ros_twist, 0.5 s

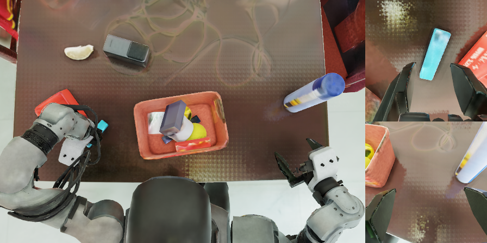R 171 -272 162, 72 35 -60, 40 -92 -7, 82. L 195 249 57, -5 9 -99, 36 93 7, 41. Camera 144 4 849, 12 -1 -99, 3 -100 1

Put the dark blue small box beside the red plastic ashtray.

right_twist: {linear: {x: 0.000, y: 0.000, z: 0.000}, angular: {x: 0.00, y: 0.00, z: 0.00}}
right_gripper: {position: 0.082}
left_twist: {linear: {x: 0.044, y: -0.126, z: 0.106}, angular: {x: -0.46, y: -0.07, z: 0.83}}
left_gripper: {position: 0.065}
